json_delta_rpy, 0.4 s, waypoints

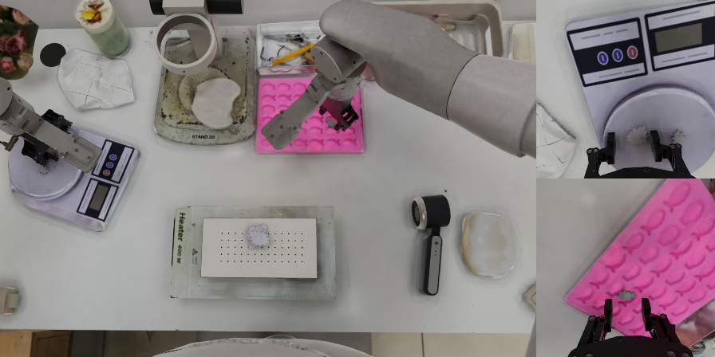R 468 -94 44, 0 0 -100, 75 66 0, 34. L 416 403 49, 1 0 -100, -89 45 -1, 40. Camera 146 -9 878, 24 4 -97, 0 -100 -4

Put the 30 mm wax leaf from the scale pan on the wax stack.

{"right": {"position": {"x": 0.2, "y": 0.0, "z": 0.1}, "grip": 0.47}, "left": {"position": {"x": -6.1, "y": -0.8, "z": -1.2}, "rotation": {"roll": 0.2, "pitch": 0.4, "yaw": 0.1}, "grip": 0.48}}
